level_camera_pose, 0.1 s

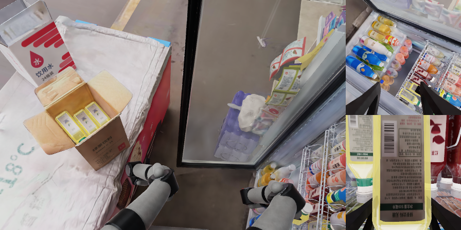R 552 1132 161, 88 34 -33, 36 0 93, 58. L 3 1218 343, 84 45 30, 30 -85 44, 49. Camera 1178, 1 87 48, 100 -1 0
R638783290588534467536500593058 L501805336584545530530415544049

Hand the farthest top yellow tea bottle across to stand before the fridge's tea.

R644787286591521464536501593018 L501805336584545530530415544048
